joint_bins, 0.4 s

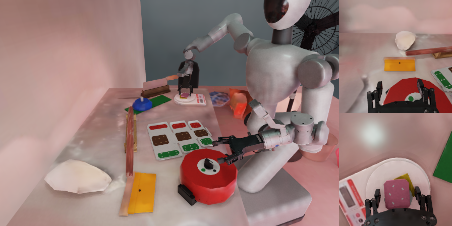R joints 33 108 -67 -106 50 16 41, 281 -441 57, 23 28 -93, 76 -65 -1, 69. L joints 4 11 -30 -124 -1 50 -48, 464 320 212, 92 -26 -30, -26 -96 4, 70. Camera 762 745 646, -25 -82 -51, -95 30 -1

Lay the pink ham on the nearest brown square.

128 128 128 128 128 127 129 148 128 128 128 128 128 128 128 255
